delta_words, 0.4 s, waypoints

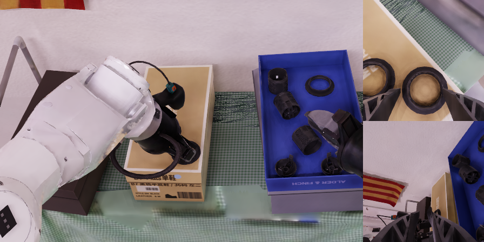R 99 687 529, -57 22 79, 36 93 1, 17. L -120 837 599, 29 93 24, 69 -3 -72, 57. Camera 957, -11 78 62, 99 14 0

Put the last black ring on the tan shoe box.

R right 15 down 41 away 60 ccw 4 tipright 25 close 1 L left 9 up 64 near 8 tipaway 0 open 1
